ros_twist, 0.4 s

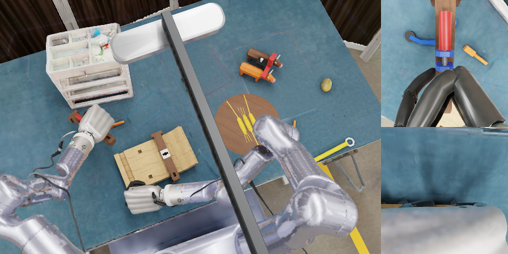R 266 118 26, 34 3 -94, -8 100 0, 33, tips -14 96 116, -32 119 142, -31 74 86, -43 74 67, -58 71 57. L 475 179 101, 1 11 -99, 58 -81 -8, 23, tips 19 96 115, 44 112 140, 34 77 77, 47 83 63, 62 81 51. Camera -24 59 1262, 33 -12 -94, -35 -94 0

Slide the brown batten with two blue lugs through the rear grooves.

right_twist: {linear: {x: -0.001, y: 0.000, z: 0.000}, angular: {x: 0.00, y: 0.00, z: 0.00}}
right_gripper: {position: 0.032}
right_thumb: {thumb_x: 0.000, thumb_y: 0.000, thumb_z: 0.000}
right_index: {index_x: 0.000, index_y: 0.000, index_z: 0.000}
right_middle: {middle_x: 0.000, middle_y: 0.000, middle_z: 0.000}
right_ring: {ring_x: 0.000, ring_y: 0.000, ring_z: 0.000}
right_little: {little_x: 0.000, little_y: 0.000, little_z: 0.000}
left_twist: {linear: {x: 0.006, y: -0.055, z: -0.034}, angular: {x: -0.09, y: -0.13, z: -0.64}}
left_gripper: {position: 0.000}
left_thumb: {thumb_x: 0.000, thumb_y: 0.000, thumb_z: 0.000}
left_index: {index_x: 0.000, index_y: 0.000, index_z: 0.000}
left_middle: {middle_x: 0.000, middle_y: 0.000, middle_z: 0.000}
left_ring: {ring_x: 0.000, ring_y: 0.000, ring_z: 0.000}
left_little: {little_x: 0.000, little_y: 0.000, little_z: 0.000}
